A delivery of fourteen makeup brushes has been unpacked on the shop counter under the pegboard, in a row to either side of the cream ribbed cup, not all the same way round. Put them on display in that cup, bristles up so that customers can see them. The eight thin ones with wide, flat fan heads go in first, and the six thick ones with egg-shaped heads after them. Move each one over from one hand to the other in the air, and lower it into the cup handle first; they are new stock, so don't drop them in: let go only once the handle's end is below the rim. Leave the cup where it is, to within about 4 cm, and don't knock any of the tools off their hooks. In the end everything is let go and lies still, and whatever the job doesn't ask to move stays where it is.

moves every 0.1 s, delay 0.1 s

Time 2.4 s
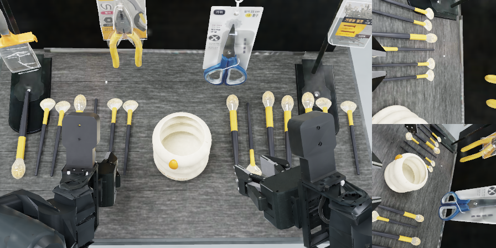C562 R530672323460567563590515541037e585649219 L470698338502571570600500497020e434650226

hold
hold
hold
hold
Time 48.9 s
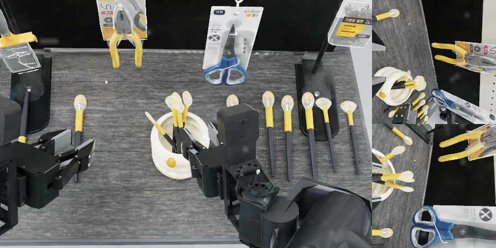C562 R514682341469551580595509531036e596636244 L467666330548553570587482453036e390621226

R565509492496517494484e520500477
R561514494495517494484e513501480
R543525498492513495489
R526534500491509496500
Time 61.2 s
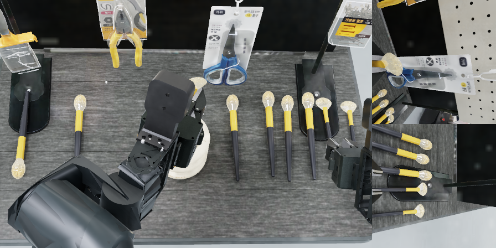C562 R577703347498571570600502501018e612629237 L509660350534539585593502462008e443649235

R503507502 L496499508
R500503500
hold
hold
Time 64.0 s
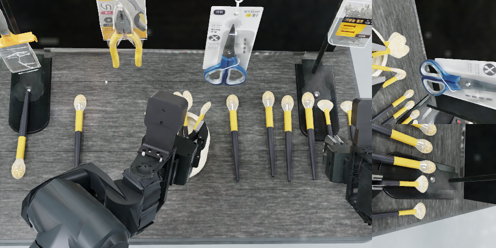C562 R578713354499571570600500501007e602632244 L508683348533551579593496464035e437647239

R465459470516491505494 L499474478492505489500e480497495
R456460467520489506494 L506467482486508483500e485494505
R449463466521488507494 L509457493486509480500
R446463470521487508494 L512456498485509479500
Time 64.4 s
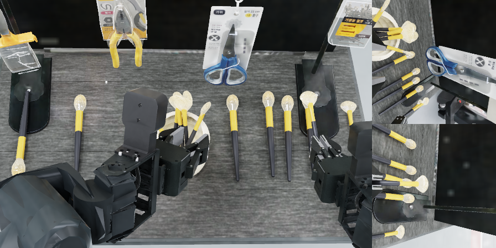C562 R563694344485550585599505515007e612632230 L510673336550556566586472458035e431646237

R446462474522487508494 L514463501485508480500
R448462477522487507494e488514482 L515469504487507481500
R454468481518489506494e485515487 L516485507489506485500e504491522
R464473486514492506494 L517498511492504490500e502490521
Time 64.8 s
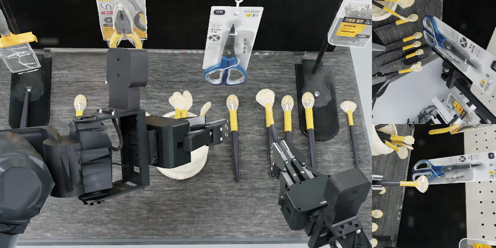C562 R541678334464519591593506535007e610636222 L517659335573550547568440457035e434644245

R477481492510495504494 L513506509495503495500
R485489494506497502494 L511505505497502496500
R493494497503498501494 L506503503
R497496500 L502502501
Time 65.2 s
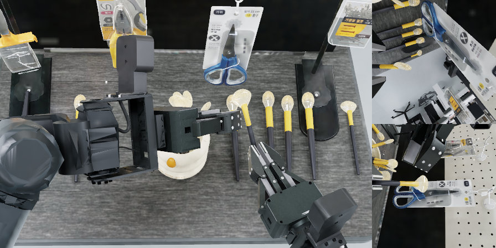C562 R533672330458507590591505542007e607639220 L522660338579546540561432459035e435641250

R500497501
R499497501
R499496501
R499496501
R500497501
R500497501
hold
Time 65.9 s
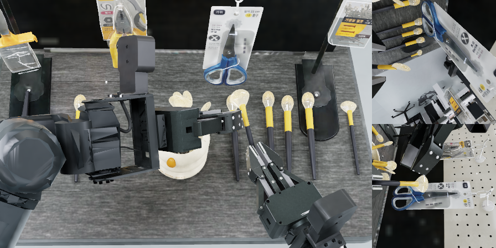C562 R532672330457506590590505543007e607639220 L522661338579546540561432459035e435641251

hold
hold
hold
L507502501500500500487
L513505501500500501487
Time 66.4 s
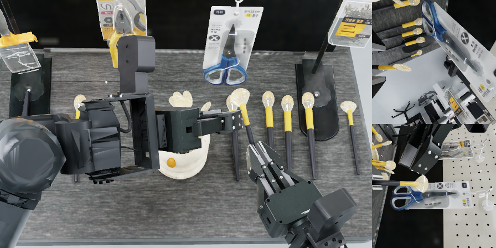C562 R532671330457506590590505543007e607639220 L522661338579546540561432459035e435641251

L518508502500500500491
L519510506e505496509
L515508505e500494510
L509506503
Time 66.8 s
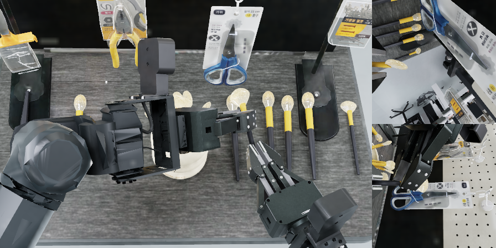C562 R532671330457506590590505543007e607639220 L530664340579546541561432460024e438641253

L503503502500500501476
L501501500500500501476
L500500500500500500487
L499500500500500500493
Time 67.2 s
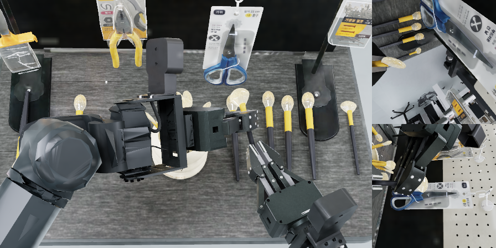C562 R532671331457506590590505543007e607639220 L531665340579546541561432459007e439640254

L499500500500500500493
L499500500500500500493
R500500500500500500514
R500500500500500500514
R500500500500500500512
hold
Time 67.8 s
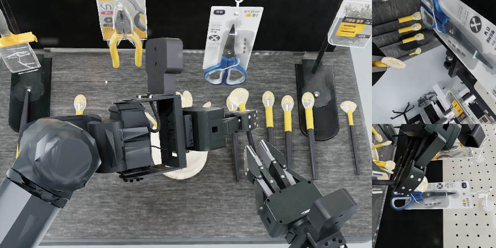C562 R532671331457506590590505543017e607639220 L531665340579546541561432459007e439640254

hold
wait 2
R503496493
R506492487
R518498489496503499500 L498499500501499502493
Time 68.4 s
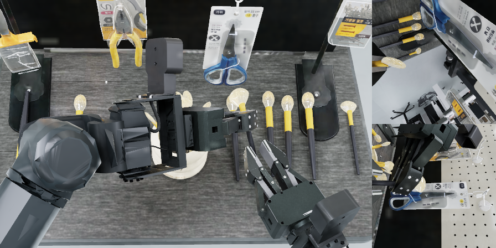C562 R533669329457505590590505543019e608638220 L531665340579546541561432459007e438640254

R527505494493505498500 L495498501503498503493e488497501
R542515505487508496500 L488494502507496506493e481498497
R551523513482511495500 L482494502511494510493
R557524520481513494500 L477490503514492511493
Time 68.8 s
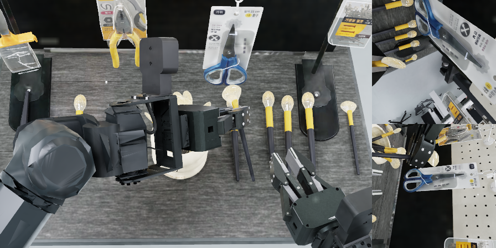C562 R546674329466520592594508534019e616632218 L527663342573548548568440458007e434639253

R557524522481513494500 L473491503516491513493
R556527525482512494500 L471493507517490514493
R555530526482512494500 L472496509517491514493
R551535527483512495500 L475500511515492513493
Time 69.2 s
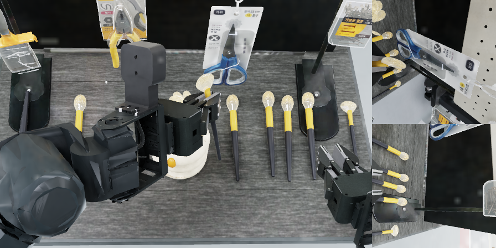C562 R568686336484548586599507514019e620627222 L515659346556546569583464457007e428640248

R545536529484512495500 L478502512513492512493
R536534525487510496500 L483503510510494509493
R528526522490508497500 L487503508508495507493
R517520514492505499500 L491503506505497505493
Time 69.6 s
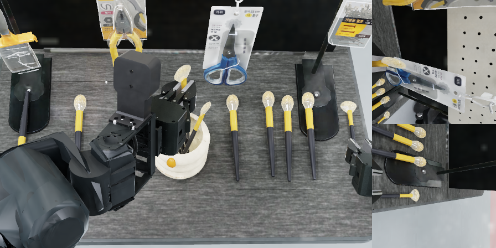C562 R586701346500566575600501499019e615628232 L506659351541540582591485462007e424640246

R510512509495503499500 L496504502503498503493
R504506504 L498502501
R501503501 L500502500
R499502499
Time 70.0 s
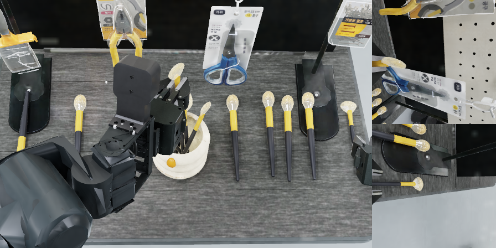C562 R590705349504570571600500495019e612629237 L504659352537538585593490464007e424640245

R499502499
R499502498
R499502498
R500502499
R500502499
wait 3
R501503504 L500508499499500500493
R501505508 L500516498498500499493
R500507517 L499529496496501499493
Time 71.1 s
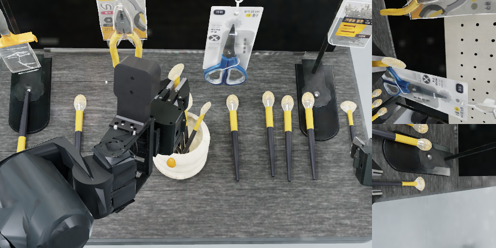C562 R590706350504571570600500495019e611629238 L504661352537538585593490464007e424641245

R501509523 L499536495495501499493
R500511520 L498538495495500499493
R500513515 L499537494495500499493
R500513508 L499532495495501499493
